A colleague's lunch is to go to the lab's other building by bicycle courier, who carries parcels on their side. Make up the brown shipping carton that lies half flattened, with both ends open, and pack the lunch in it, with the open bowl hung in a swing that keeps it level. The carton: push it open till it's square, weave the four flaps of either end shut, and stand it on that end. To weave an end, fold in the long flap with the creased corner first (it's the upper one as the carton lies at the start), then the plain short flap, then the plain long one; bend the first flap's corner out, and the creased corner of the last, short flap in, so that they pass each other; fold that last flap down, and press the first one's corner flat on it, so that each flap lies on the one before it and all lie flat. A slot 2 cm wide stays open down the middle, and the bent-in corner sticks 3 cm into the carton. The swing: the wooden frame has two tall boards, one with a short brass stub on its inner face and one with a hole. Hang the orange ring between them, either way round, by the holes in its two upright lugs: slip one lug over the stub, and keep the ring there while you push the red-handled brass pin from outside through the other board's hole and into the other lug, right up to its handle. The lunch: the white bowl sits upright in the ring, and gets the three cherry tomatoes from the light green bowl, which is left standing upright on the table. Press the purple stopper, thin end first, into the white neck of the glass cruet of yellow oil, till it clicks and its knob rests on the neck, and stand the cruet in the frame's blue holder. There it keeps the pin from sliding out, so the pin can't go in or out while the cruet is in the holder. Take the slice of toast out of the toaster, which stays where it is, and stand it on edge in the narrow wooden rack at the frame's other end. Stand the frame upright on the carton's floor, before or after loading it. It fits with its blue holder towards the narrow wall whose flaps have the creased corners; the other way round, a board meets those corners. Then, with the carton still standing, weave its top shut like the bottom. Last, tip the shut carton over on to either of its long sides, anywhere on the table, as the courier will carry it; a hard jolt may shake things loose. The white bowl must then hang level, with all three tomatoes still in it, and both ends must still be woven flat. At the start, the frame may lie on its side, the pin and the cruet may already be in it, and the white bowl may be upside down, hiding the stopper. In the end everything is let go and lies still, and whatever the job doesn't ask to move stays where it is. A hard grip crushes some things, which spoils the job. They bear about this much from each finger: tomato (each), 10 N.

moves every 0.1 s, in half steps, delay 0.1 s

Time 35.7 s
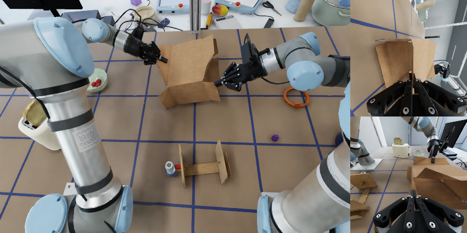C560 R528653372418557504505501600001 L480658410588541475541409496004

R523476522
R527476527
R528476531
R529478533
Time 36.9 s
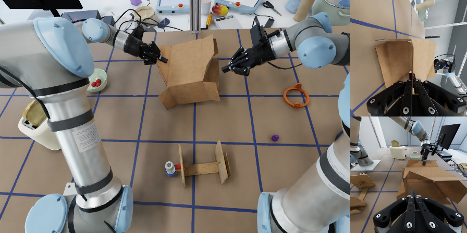C560 R535645384418557504505500600001 L480658410588541475541409496004

R502482543
R500482542
R499482544
R497482545
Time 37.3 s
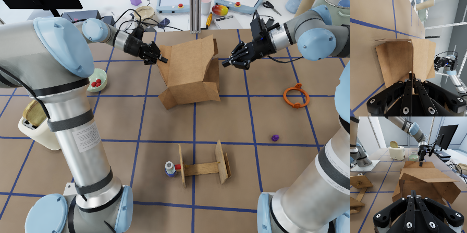C560 R536643389418557504505500600001 L480658410588541475541409496004

R497482545
R497482545
R496482543
R496482543
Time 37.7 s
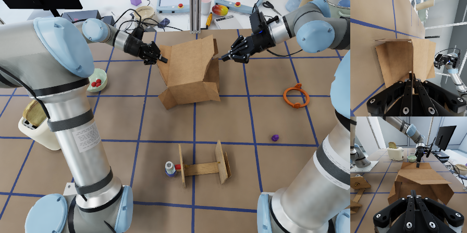C560 R536641395418557504505500600001 L480658410588541475541409496004

R496484543
R495484545
R495484545
R495482545
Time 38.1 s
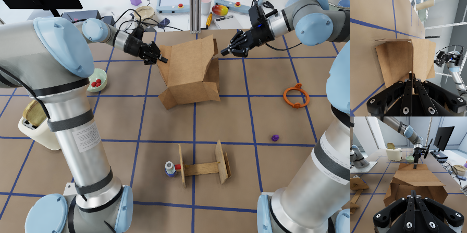C560 R535639400418557504505500600001 L480658410588541475541409496004

R495482545
R496482543
R487488539
R477492534
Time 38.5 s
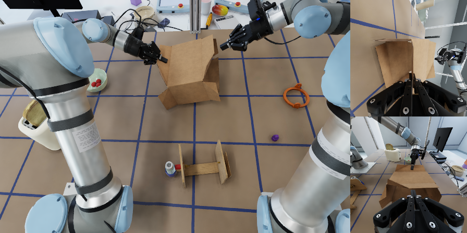C560 R535637406418557504505500600001 L480658410588541475541409496004

R467496531
R462500528
R466500525
R461504518
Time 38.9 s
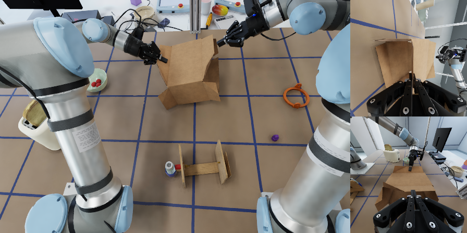C560 R531636409418557504505500600001 L480658410588541475541409496004

R460506512
R456510507
R453510504
R457510502
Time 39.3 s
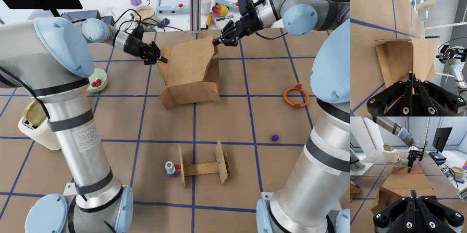C560 R527637411418557504505500600001 L480658410588541475541409496004

R475518501
R494526500
R510532497
R520538498
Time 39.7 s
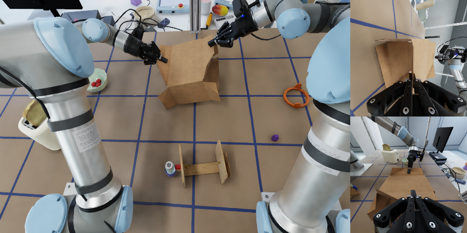C560 R524639411418557504505500600001 L480658410588541475541409496004

R520532498
R520536498
R518540499
R516538497
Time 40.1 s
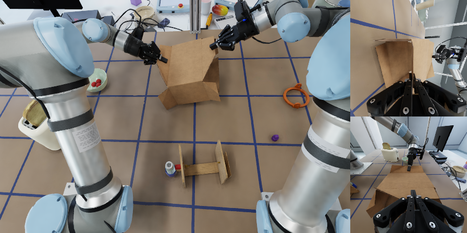C560 R526643411418557504505500600001 L480658410588541475541409496004

R512542498
R508544498
R504544499
R498546499
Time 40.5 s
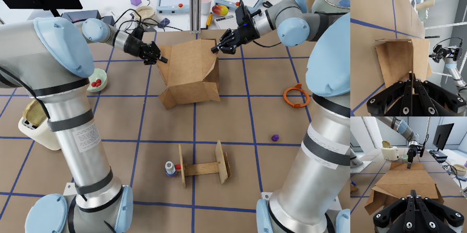C560 R528648411418557504505500600001 L480658410588541475541409496004

R491546498
R487544500
R479542498
R475540499
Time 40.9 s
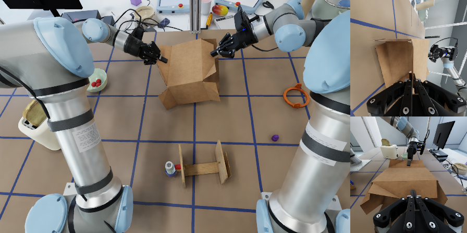C560 R527653411418557504505500600001 L480658410588541475541409496004

R472538498
R468534499
R466530500
R480530502
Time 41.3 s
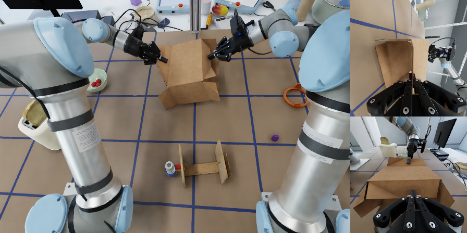C560 R524657411418557504505500600001 L480658410588541475541409496004

R495532504
R510534505
R519538507
R526536509
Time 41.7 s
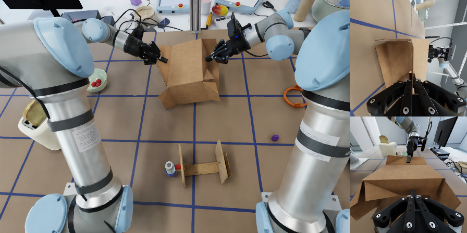C560 R523660412418557504505500600001 L480658410588541475541409496004

R528536510
R528536510
R528536510
R528534510
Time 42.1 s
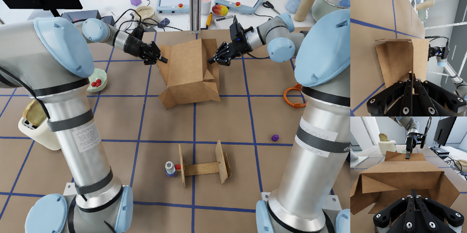C560 R527665413418557504505500600001 L480658410588541475541409496004

R528532508
R523528508
R523526506
R520524503
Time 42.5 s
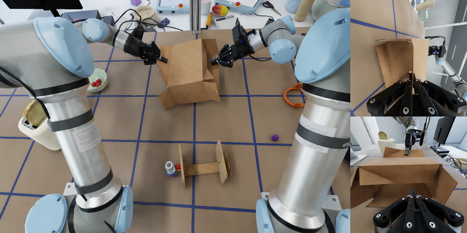C560 R530668414418557504505500600001 L480658410588541475541409496004

R519522501
R516520499
R516518499
R514518498
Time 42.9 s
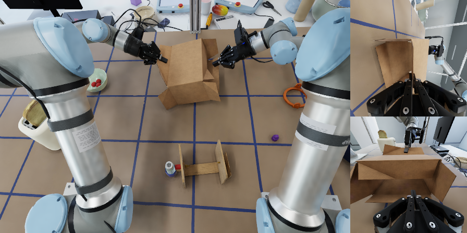C560 R532671414418557504505500600001 L480658410588541475541409496004

R514516498
R511516497
R511514497
R510514497
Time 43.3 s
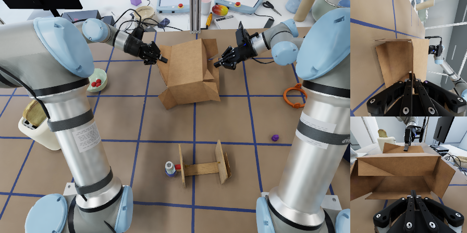C560 R533672414418557504505500600001 L480658410588541475541409496004

R510512497
R508512498
R506508498
R506508498
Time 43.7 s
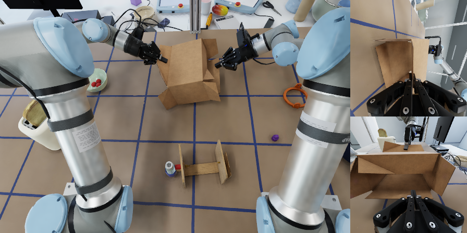C560 R534673414418557504505500600001 L480658410588541475541409496004

R505508496
R505508496
R505510496
R503510497
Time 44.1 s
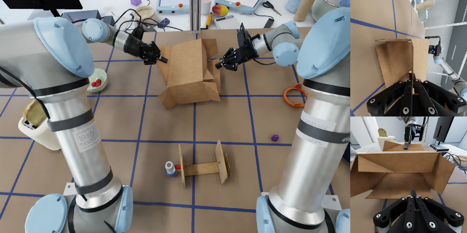C560 R535674414418557504505500600001 L480658410588541475541409496004

R504510499
R504510499
R506510498
R506508498
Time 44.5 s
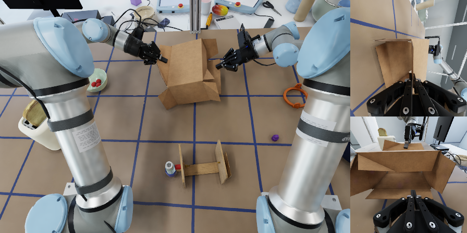C560 R535675414418557504505500600001 L480658410588541475541409496004

R506508498
R504508499
R503506497
R501506498
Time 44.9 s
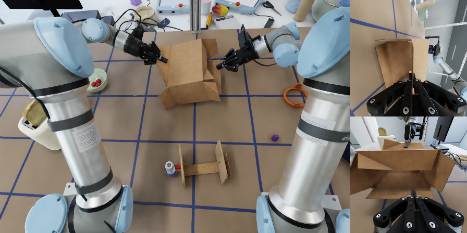C560 R536675414418557504505500600001 L480658410588541475541409496004

R501504498
R499504498
hold
hold
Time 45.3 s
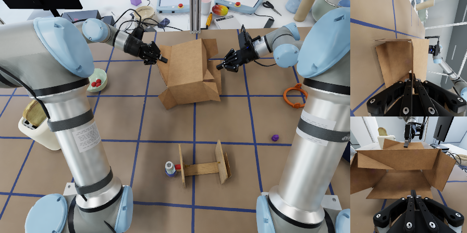C560 R536676414418557504505500600001 L480658410588541475541409496004

hold
R508494506
R517488514
R525482520
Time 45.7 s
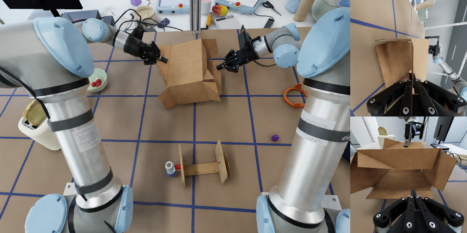C560 R536676414418557504505500600001 L480658410588541475541409496004

R531476526
R533476528
R533474528
R534474530
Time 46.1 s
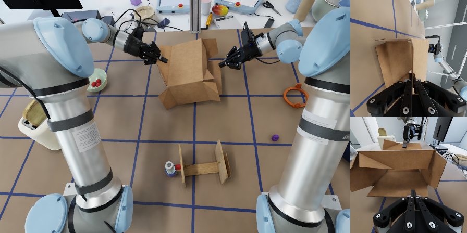C560 R540674417418557504505500600001 L480658410588541475541409496004

R530478524
R521478529
R514478533
R510476539
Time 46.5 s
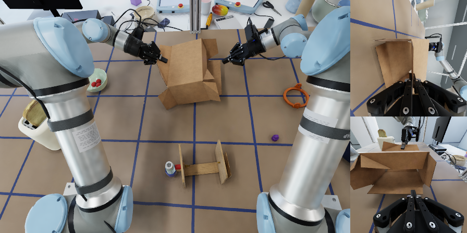C560 R543671420418557504505500600001 L480658410588541475541409496004

R506476542
R503474545
R501474546
R501474546
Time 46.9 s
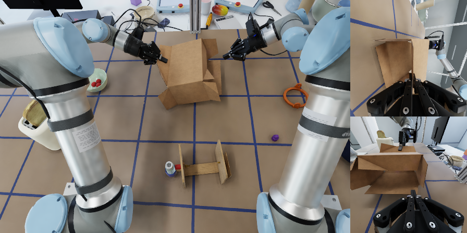C560 R544668425418557504505500600001 L480658410588541475541409496004

R499478540
R497478540
R493478540
R490478543
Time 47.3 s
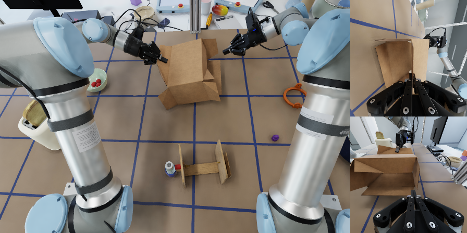C560 R544666430418557504505500600001 L480658410588541475541409496004

R488478543
R486478544500502500500
R484478544
R487480539
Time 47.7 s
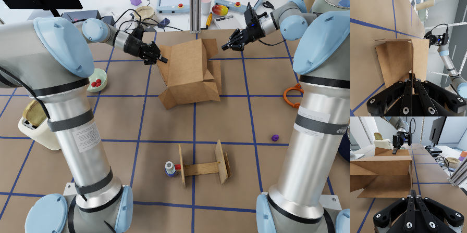C560 R543664435418557504505500600001 L480658410588541475541409496004

R478488532
R469496522
R461502516
R455506511
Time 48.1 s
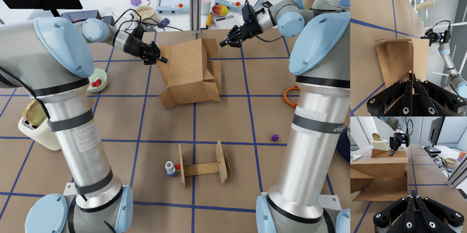C560 R540663438418557505506500600001 L480658410588541475541409496004

R455506509
R463504494
R473502481
R484500467
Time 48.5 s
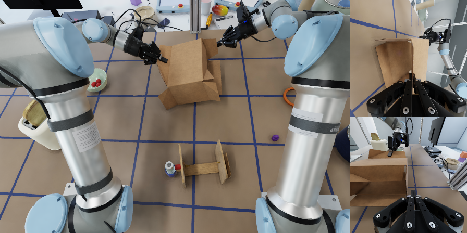C560 R535664439418557505506500600001 L480658410588541475541409496004

R490496459
R493492456
R491492455
R489494455
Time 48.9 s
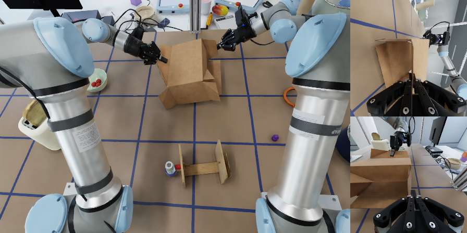C560 R534665434418557505506501600001 L480658410588541475541409496004

R489494464
R485496465
R479496465
R481496470
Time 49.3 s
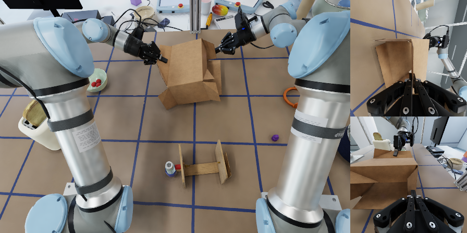C560 R533665429418557505506500600001 L480658410588541475541409496004

R475498472
R469498474
R471498479
R466500483
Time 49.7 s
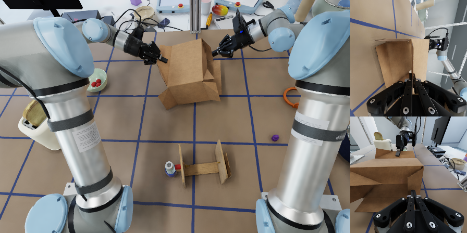C560 R530666426418557505506500600001 L480658410588541475541409496004

R462502486
R463502488
R484498488
R504496486
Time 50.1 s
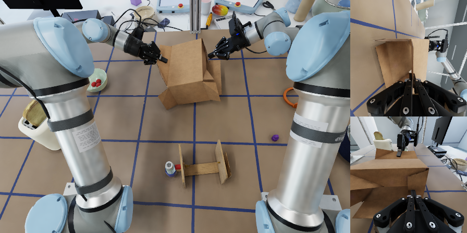C560 R526667424418557505506500600001 L480658410588541475541409496004

R523494487
R535492485
R542492485
R545492484
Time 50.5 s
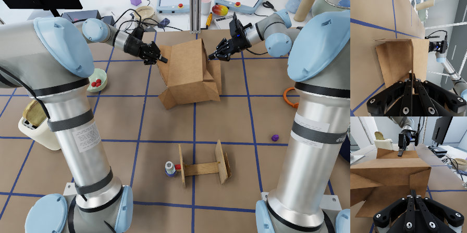C560 R529667422418557505506500600001 L480658410588541475541409496004

R546492486
R542492487
R541496484
R540498480
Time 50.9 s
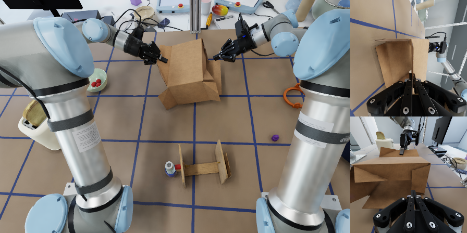C560 R534667420418557505506500600001 L480658410588541475541409496004

R539502476
R538504474
R538506474
R539506471
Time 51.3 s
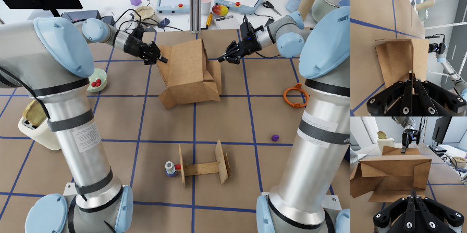C560 R538668417418557505506500600001 L480658410588541475541409496004

R539506471
R533504478
R524508476
R517512472
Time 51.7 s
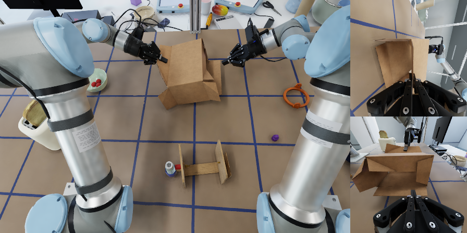C560 R543669414418557505506500600001 L480658410588541475541409496004

R512518469
R511520466
R508522464
R508524464
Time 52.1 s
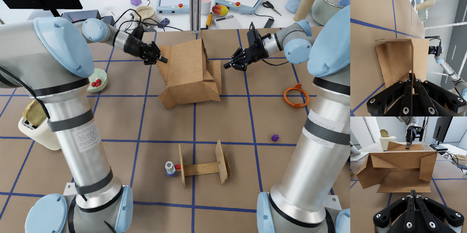C560 R544672410418557505506501600001 L480658410588541475541409496004

R508524464
R507522467
R505522467
R503522468
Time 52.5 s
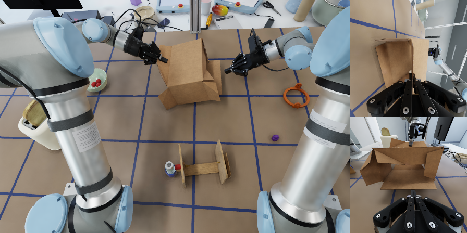C560 R545676406418557505506501600001 L480658410588541475541409496004

R502524466
R500526466
R500526465
R500526465
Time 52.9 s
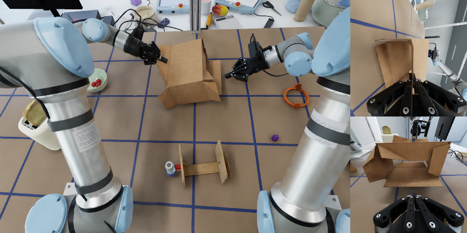C560 R545679401418557505506501600001 L480658410588541475541409496004

R500526465
R488522474
R478518484
R468514491
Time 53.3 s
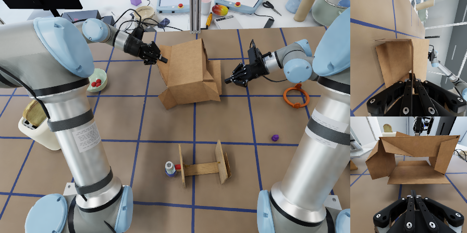C560 R544683397418557505506500600001 L480658410588541475541409496004

R459514496
R453514497
R464510498
R471494500
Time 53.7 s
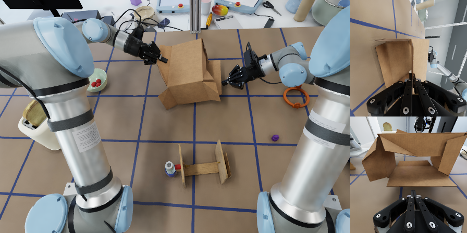C560 R540684397418557505506500600001 L480658410588541475541409496004

R477480501
R482466501
R482456503
R484452503
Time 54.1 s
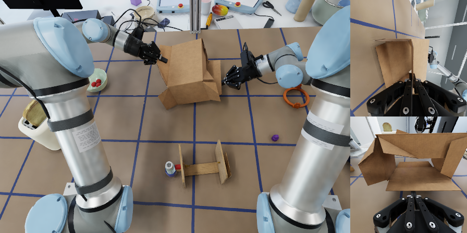C560 R537683397418557505506500600001 L480658410588541475541409496004

R482450503
R480450504
R482458503
R478460504
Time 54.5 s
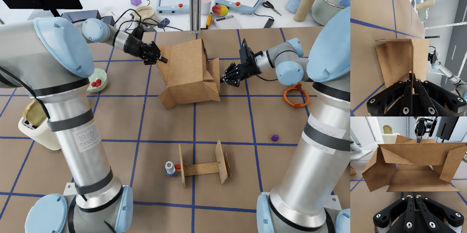C560 R535678397418557505506500600001 L480658410588541475541409496004

R472462504
R475468506
R468470505
R464472506
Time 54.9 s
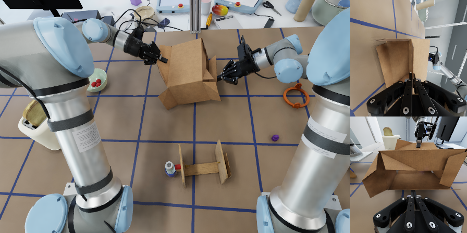C560 R532675397418557504506501600001 L480658410588541475541409496004

R466476506
R462480505
R458484506
R460486506
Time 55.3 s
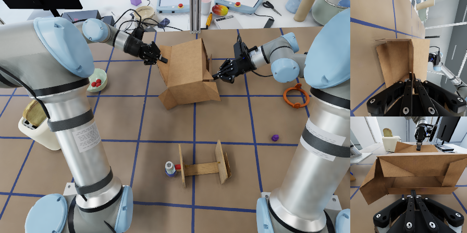C560 R528673397418557505506501600001 L480658410588541475541409496004

R479484498500490500500
R499484490496480501500
R511486486496478501500
R506486477496478501500
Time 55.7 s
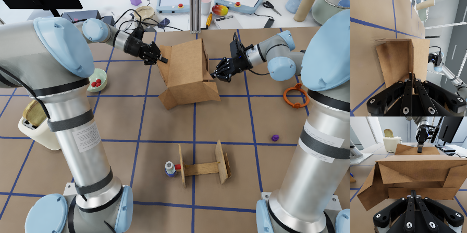C560 R526671397418557500501501600001 L480658410588541475541409496004

R500486471496484501499
R490486466496486501500
R485486463498490501500
R480484462498490501499
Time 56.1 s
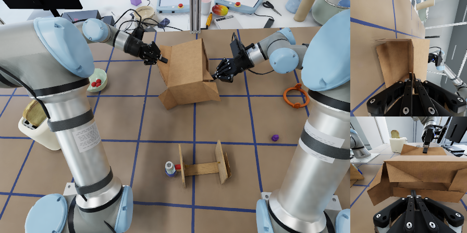C560 R526670393418557494494503600001 L480658410588541475541409496004

R478484461498490501499
R475486459498490501500
R475486459498490501499
R475486459498490501500
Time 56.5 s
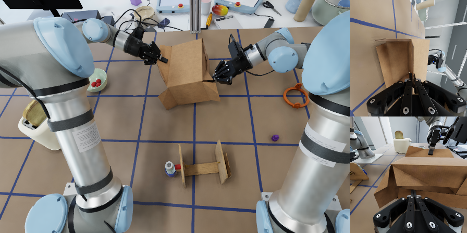C560 R523669388418557490490504599001 L480658410588541475541409496004

R475486459498490501499
R477486457498490501499
R477486459498490499500
R491480471498494501499
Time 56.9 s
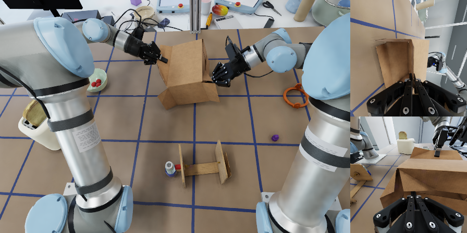C560 R520668383419556486486505599001 L480658410588541475541409496004

R506474484
R517470495
R528466502
R531462507
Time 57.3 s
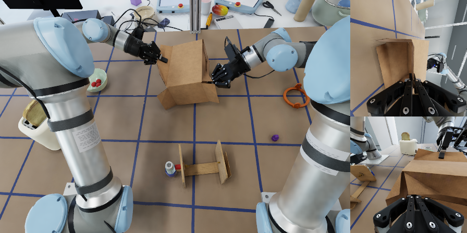C560 R521666381419556484484506599001 L480658410588541475541409496004

R528468508
R524464512
R520462513
R519460515
